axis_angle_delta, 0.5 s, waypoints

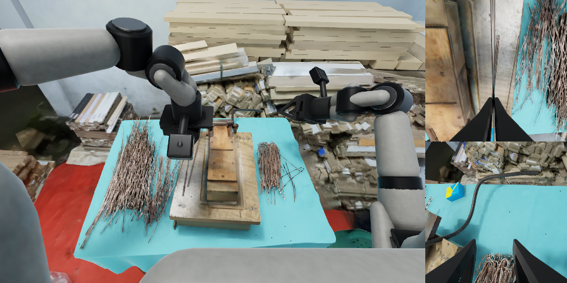R 569 -162 146, 61 54 -58, 31 -84 -45, 37. L 397 113 181, 1 2 -100, 4 100 2, 3. Base. Camera 64 60 530, 70 0 -71, 0 -100 0

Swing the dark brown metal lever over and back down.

right position: 1.6 3.8 -3.4; rotation: 0.52 0.85 0.02 9.6; gripper: 3.6
left position: -5.2 -3.7 1.0; rotation: -0.31 -0.10 0.94 2.9; gripper: 0.0
base: 0.0 0.0 0.0
